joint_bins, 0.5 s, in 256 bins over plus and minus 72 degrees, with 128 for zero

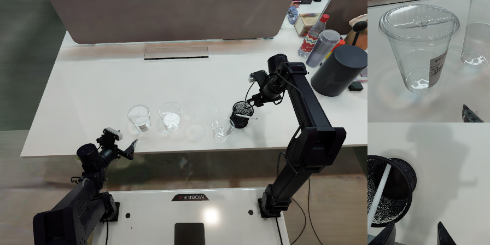R joints -3 101 95 -69 -4 -21, 384 -305 151, 23 6 -97, 33 -95 1, 35. L joints 12 58 5 29 39 16, 278 250 84, 82 -47 -33, -49 -87 1, 88. Camera -101 2 866, 49 1 -87, -2 -100 -2

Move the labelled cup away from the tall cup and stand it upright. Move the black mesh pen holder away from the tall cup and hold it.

133 140 142 117 131 130 99 128 128 128 128 128 128 255
